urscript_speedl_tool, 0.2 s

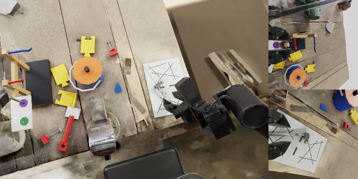R 138 825 176, -34 84 42, 79 0 62, 37. L -377 608 145, -4 76 65, 100 0 6, 19. Camera 890, 0 97 25, 100 0 0

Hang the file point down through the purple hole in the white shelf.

speedl(in_tool([0.000, 0.000, 0.000, 0.00, 0.00, 0.00]), a=5) # right
rq_move(169) # right
speedl(in_tool([-0.079, 0.002, 0.095, 0.00, 0.00, 0.00]), a=5) # left
rq_move(254) # left
